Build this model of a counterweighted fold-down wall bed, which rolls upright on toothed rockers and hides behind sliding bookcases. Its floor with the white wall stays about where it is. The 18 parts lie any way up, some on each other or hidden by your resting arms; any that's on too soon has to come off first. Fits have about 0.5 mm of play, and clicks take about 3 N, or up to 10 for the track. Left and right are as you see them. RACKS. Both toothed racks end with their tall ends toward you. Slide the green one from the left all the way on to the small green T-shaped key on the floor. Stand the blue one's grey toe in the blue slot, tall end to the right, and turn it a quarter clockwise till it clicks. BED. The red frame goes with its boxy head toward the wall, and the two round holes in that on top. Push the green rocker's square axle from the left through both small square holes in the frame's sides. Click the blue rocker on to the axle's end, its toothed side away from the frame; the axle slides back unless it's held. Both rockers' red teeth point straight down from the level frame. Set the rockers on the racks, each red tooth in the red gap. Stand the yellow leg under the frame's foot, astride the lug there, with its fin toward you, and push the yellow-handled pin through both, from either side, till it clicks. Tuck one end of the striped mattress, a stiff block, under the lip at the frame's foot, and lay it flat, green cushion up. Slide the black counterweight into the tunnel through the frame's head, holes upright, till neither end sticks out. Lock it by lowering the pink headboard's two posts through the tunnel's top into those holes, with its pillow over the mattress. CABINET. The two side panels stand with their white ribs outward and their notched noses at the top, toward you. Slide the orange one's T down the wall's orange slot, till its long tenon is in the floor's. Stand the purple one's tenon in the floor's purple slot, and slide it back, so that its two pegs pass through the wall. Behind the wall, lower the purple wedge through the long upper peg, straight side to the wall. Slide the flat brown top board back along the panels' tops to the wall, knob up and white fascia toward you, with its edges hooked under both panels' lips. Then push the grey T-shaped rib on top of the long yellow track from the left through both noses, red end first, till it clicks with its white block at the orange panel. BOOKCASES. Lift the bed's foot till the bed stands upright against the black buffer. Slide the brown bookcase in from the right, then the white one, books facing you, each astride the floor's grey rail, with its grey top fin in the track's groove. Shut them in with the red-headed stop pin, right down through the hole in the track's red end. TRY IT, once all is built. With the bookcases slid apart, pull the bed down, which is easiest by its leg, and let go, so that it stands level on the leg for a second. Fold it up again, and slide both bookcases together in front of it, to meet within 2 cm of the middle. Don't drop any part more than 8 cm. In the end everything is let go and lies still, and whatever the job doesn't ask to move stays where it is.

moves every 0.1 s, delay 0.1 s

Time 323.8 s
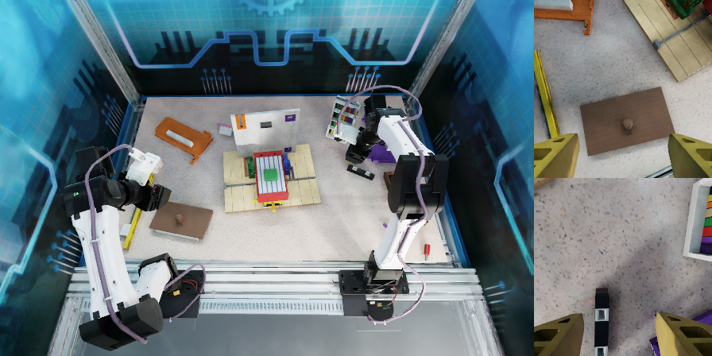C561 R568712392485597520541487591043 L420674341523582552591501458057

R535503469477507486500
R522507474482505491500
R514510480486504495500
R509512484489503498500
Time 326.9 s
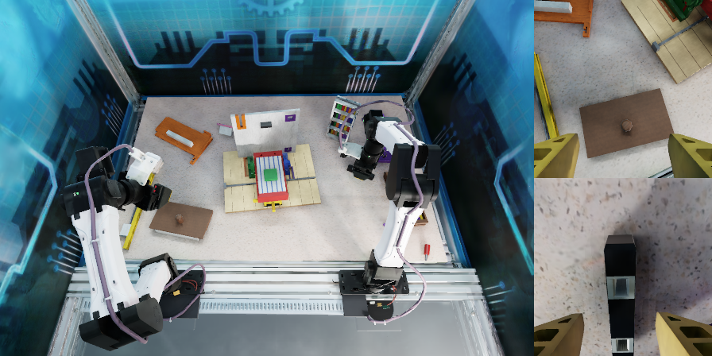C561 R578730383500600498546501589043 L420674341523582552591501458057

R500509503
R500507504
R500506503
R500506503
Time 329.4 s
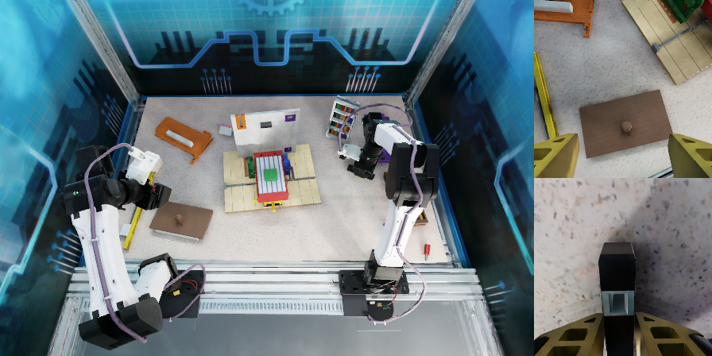C561 R578733384500600500546500589016 L421673342524582552592499460057

R489458507508498499490 L561465539484487453500
R467443513520494499490 L576462540475486447494
R446429516531489499490 L583461535468486446494
R428417511539485501490 L592458524456486446500
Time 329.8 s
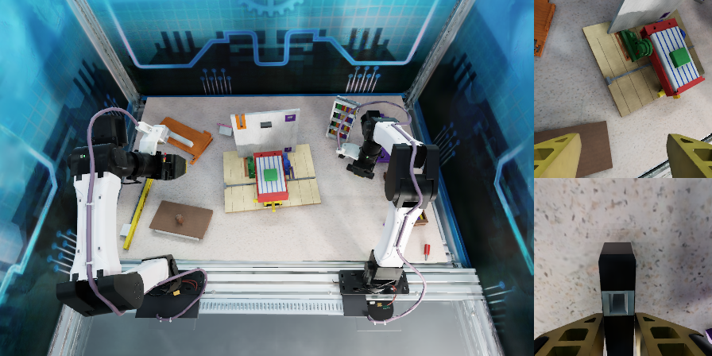C561 R575727383502600502544498590016 L437665355550576543587459472053

R422416508544484504490 L598457517446487446500
R426421501544486508490 L592464508442491454500
R430423498545488512490 L583470500442494462500
R429419493547488517490 L561476495454497473500
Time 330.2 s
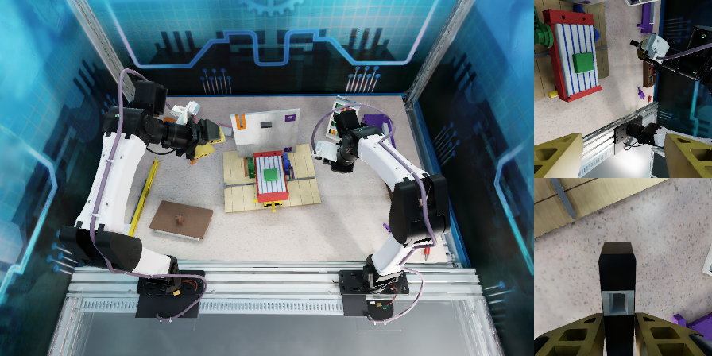C561 R550708378495595532525470592016 L466655362578560517559420509051

R425412491550487521490 L545481492465499481500
R425410500551488524490 L525486493478500488500
R426410511552491527490 L514490495486501492500
R431409514550494531490 L508495496492501494500
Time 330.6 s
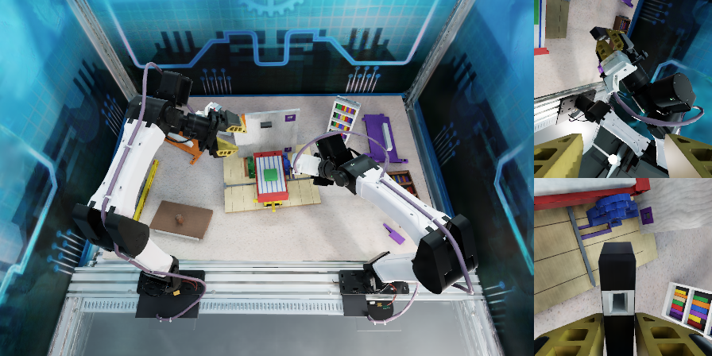C561 R528694369476578558514443581016 L479650361587550503545418536051

R434404509548496534490 L506498496494502495500
R441395498546496538490 L506500496495502496500
R448385491545497542490 L505500496496503496500
R463392489538498540490 L505501496496503497500
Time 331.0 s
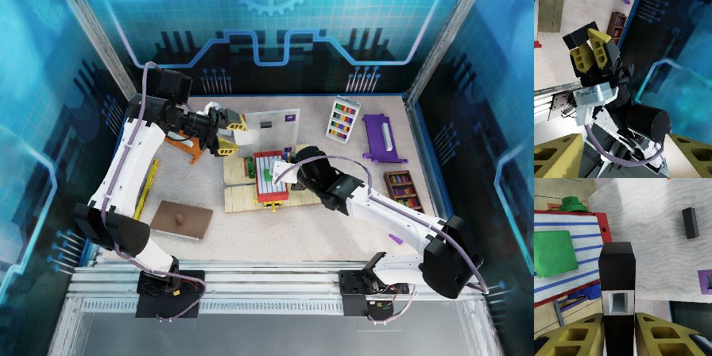C561 R509685367457553573516425564016 L480649361588547502543418539051

R476403489531499536490 L503503498497502498500
R490417495524501530490 L502504499
R498428497519502525490 L500503499
R501434499517502522490 L500503499
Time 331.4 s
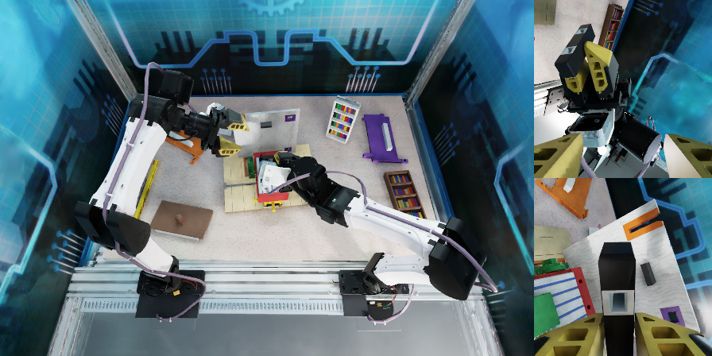C561 R500675365448534578526419552016 L481648360589545500542418540051

R502438498516501521490 L500503500
R501439497516501520490 L500503500
R501440497515501520490
R501442497514501519490
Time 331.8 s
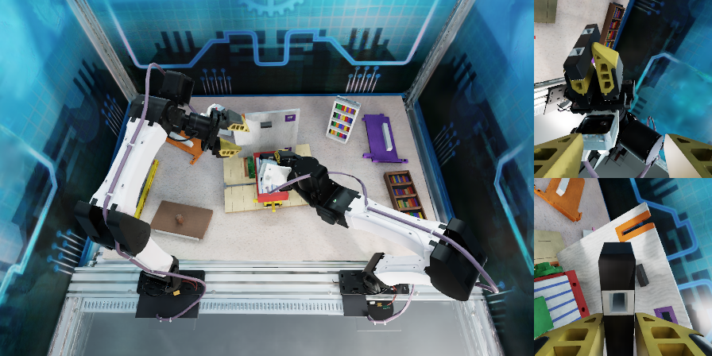C561 R500673365448530580529418550016 L481649360589545499542419540051

R499450499513500517490
R498463501510500513490
R497475502507500509490
R497483501505500507490
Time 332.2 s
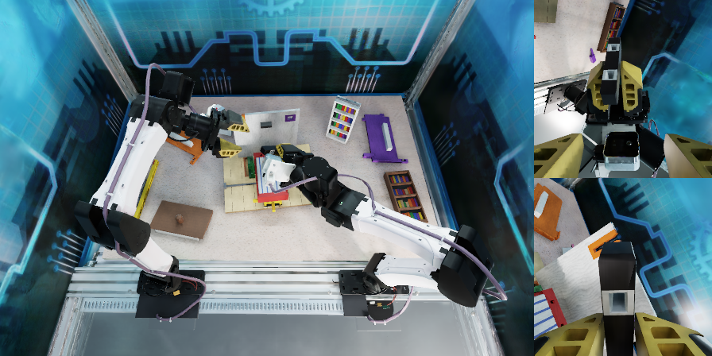C561 R501663364446518582538418543016 L481649360589545499542419540051

R497487501504500505490
R498491501503500504490
R499495501
hold
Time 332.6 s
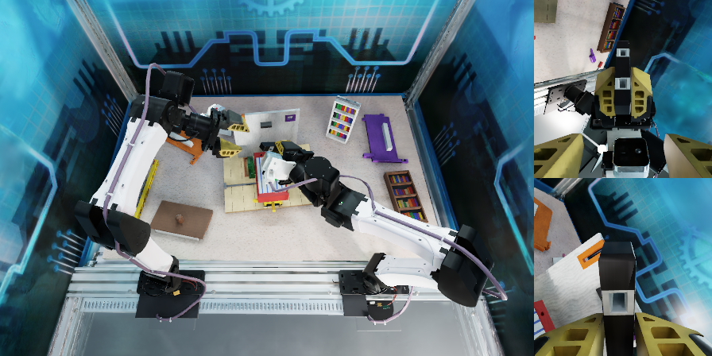C561 R500659364445512583542419540016 L481649360589545499542419540051

R500502500
R500504500
R500504500
R500504500
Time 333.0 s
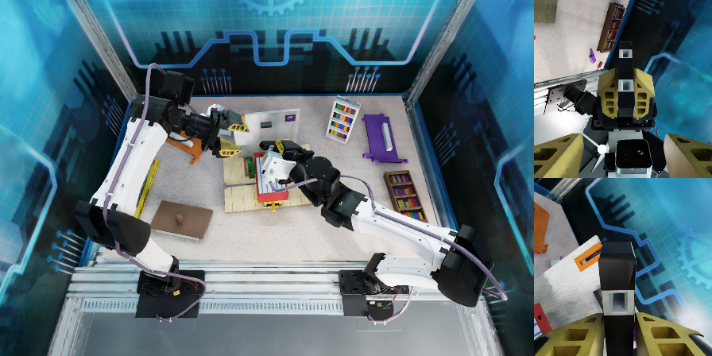C561 R500659364445511583543419539016 L481649360589545499542419540051

R500502500
R499502500
R499502500
R499502500
R499502500
L509503500499501499500
L519506500499503499500
L517506501499503499500
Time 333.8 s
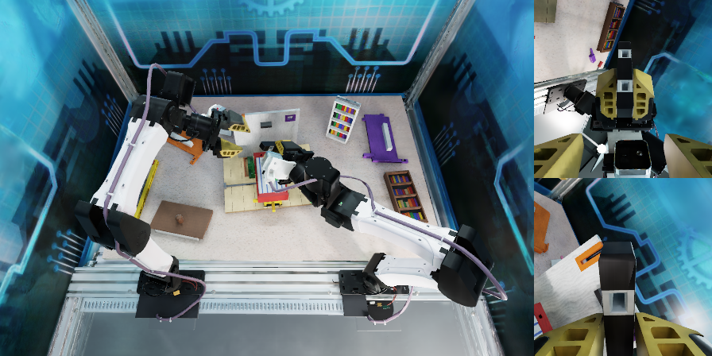C561 R500659364445511583543419539016 L482650360589545498542419541051

L517506503
L515508505
L515509504
L514506504
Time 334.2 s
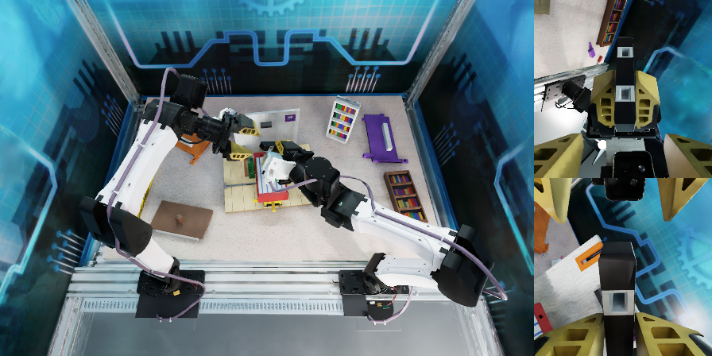C561 R500659364445511583543419539016 L488652359590544494543419541051

L511503505
L509501505
L507501504
L506500503503499500500
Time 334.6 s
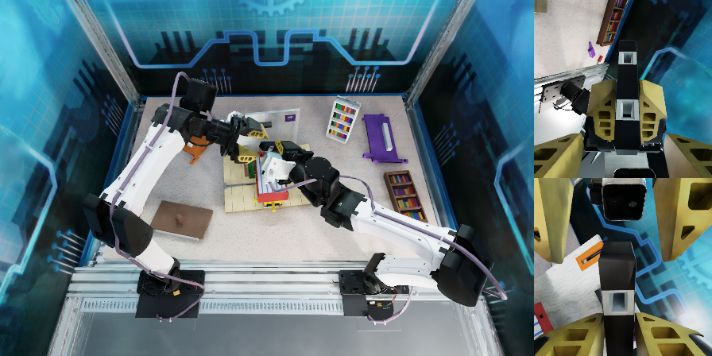C561 R500659364445512583543419540016 L493655359590544493543420541051

L506500501
L506500500503500500500
L504500501
L501498502
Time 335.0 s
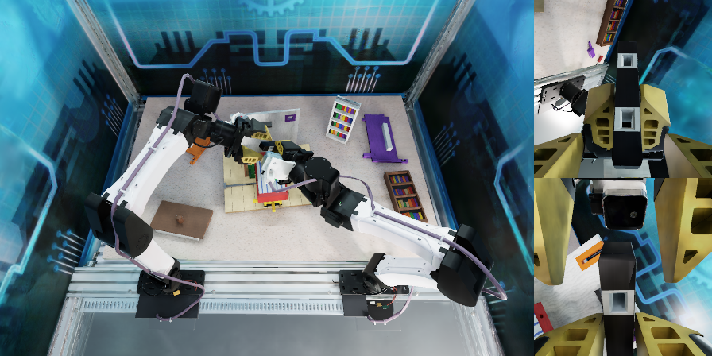C561 R500659364445512583543419540016 L495656358590544493543419541051

L499498503
L499498502
L499498502
L499498502
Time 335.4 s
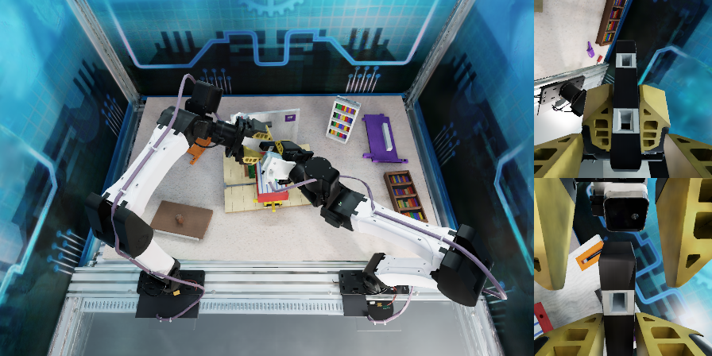C561 R500659364445512583543419540016 L495656358590544493543419540051

L499498501
L499498501
L499498500
L499497499
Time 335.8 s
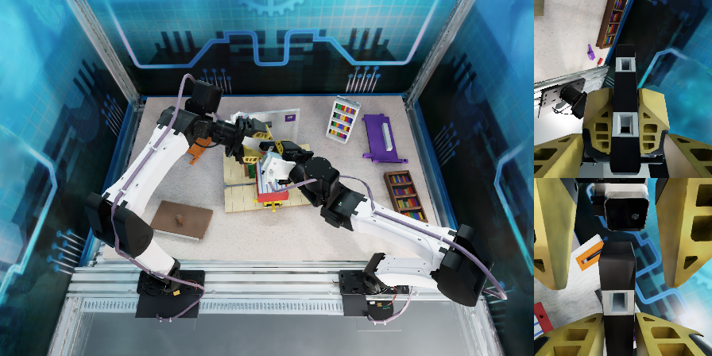C561 R500659364445512583543419540016 L495656359589544494543419540051

L499497499
L499497499
L499497499
L500497498500499499500
L500498497501498499500
L501498497
L501498498
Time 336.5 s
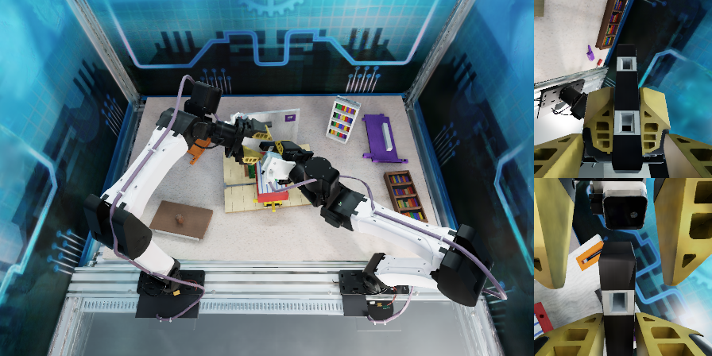C561 R500659364445512583542419540016 L495656358590544495542419540051

L502498500
hold
hold
hold
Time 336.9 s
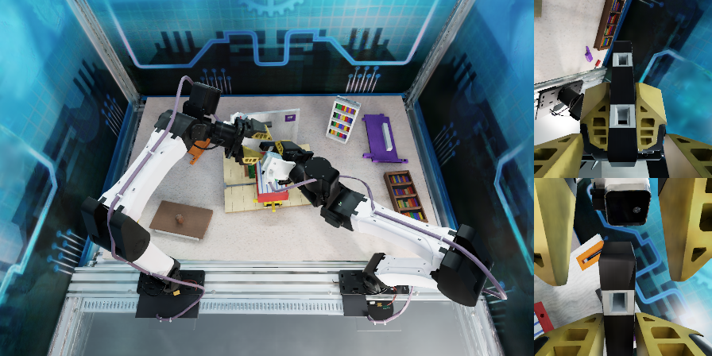C561 R500659364445512583542419540016 L495655358590544496541418540051

hold
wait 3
L500501501499500500460
L500501501499500500460
L500501500499500500468
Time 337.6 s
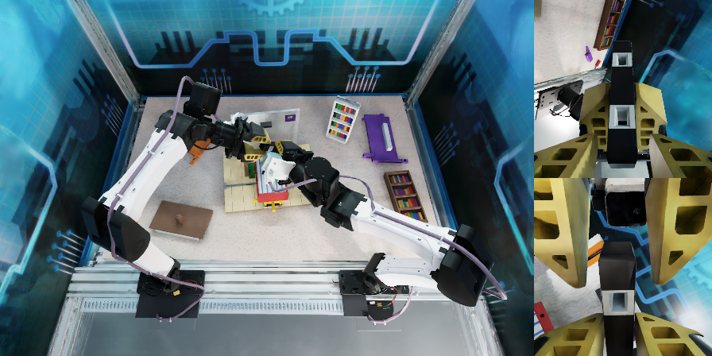C561 R500659364445512583542419540016 L495655358590544496542418540024

L500500500500500500484
L500500501500500500484
L500500501500500500484
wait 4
R500500500500499500514
R500499500500499500510
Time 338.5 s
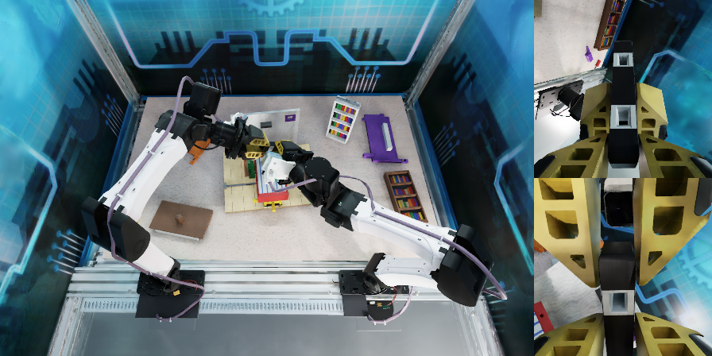C561 R500659364445512583542419540016 L495655358590544496542418540016

R500500500500499500508
hold
hold
hold
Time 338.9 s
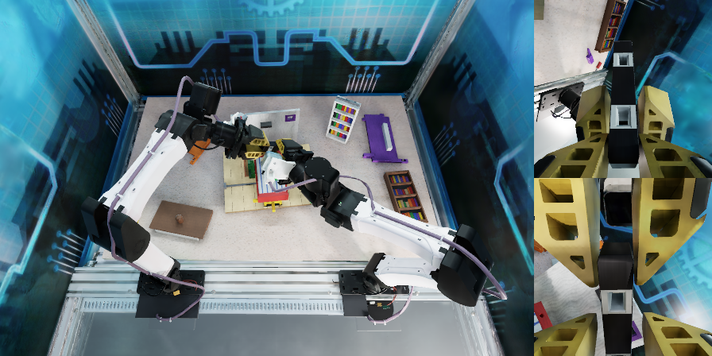C561 R500659364445512583542419540026 L495656359589545497542418540016

hold
hold
hold
hold
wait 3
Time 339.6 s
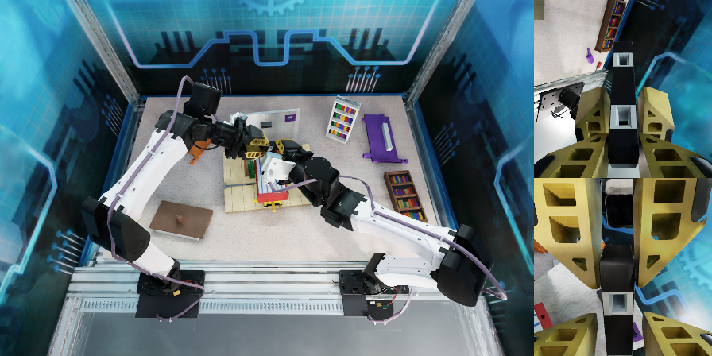C561 R500659364444512582542419540026 L495656359589545497542419540016

L501498499
L501498499
L501498499
L501498499
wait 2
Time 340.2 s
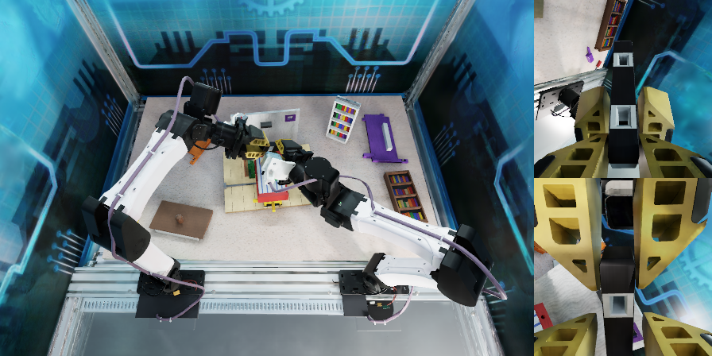C561 R500659364444512582542419540026 L495656358590544496542419540016

R505501495500502499500 L496488497510505499490
R509502491499503499500 L492476495520509499490
R516502483499503498500 L481461491539517498490
R521507478498503497500 L472453488554524498490
R524517469495502494500 L453475507564524502490
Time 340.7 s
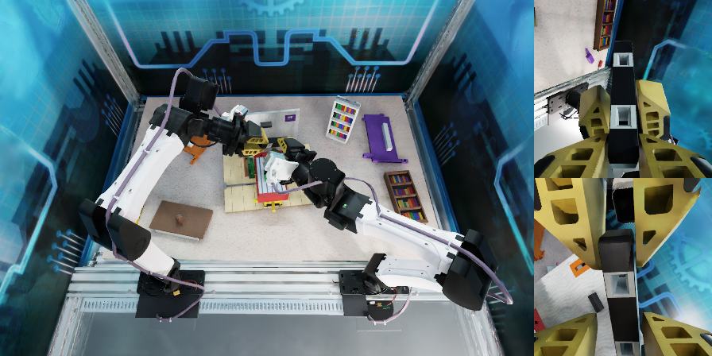C561 R502653361444506583546419537026 L493648357590544496544412518016

R524529464492501490500 L440498525570523505490
R509539481488498484500 L432526535566521510490
R497545500484497479500 L431538537562520513490
R487550514482497477500 L426539533564522516490
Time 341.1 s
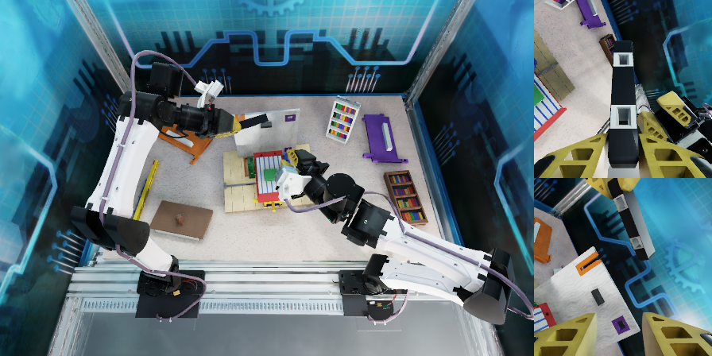C561 R506652351441508580543419539026 L475644366588546510545422457016

R486543517482496479500 L420538528566523518490
R488542514482494481500 L415538519566525521490
R491536512483494483500 L411540514566526523490
R491536512483494484486 L427552517556526521490
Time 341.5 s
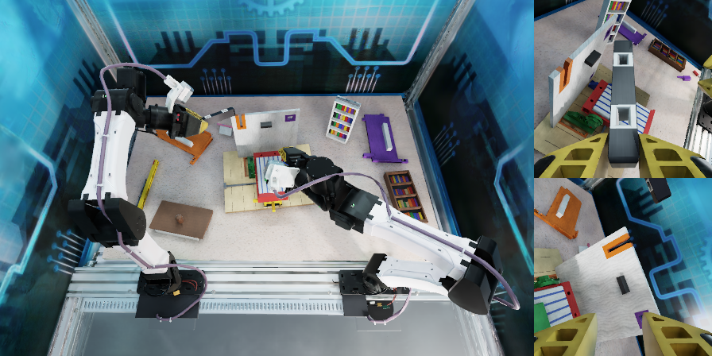C561 R502661358442529576528419552026 L451652378583549526546468417016

R491540510482494484486 L443564521547526517490
R494542510481494484490 L478579524527523509490
R495542509481494485500 L508586526511519501490
R497541509481494485500 L528580520502515497490
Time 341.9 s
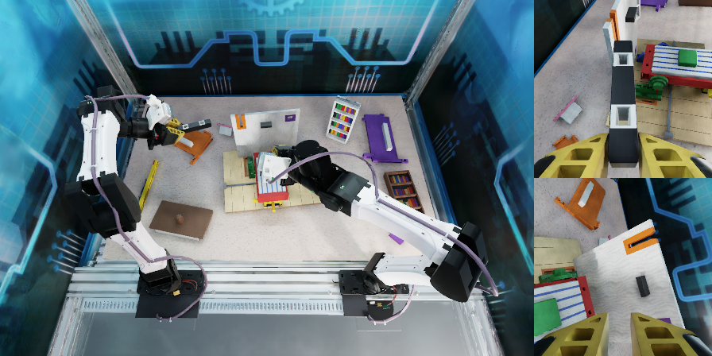C561 R498667363443544569518425564010 L434672386580552530530508405016

R498542507480493486500 L534572515499512496490
R500542506480493487500 L532564508497509495490
R502542504479494487500 L529561504496507494490
R503542503478494488491 L527558498494506494490
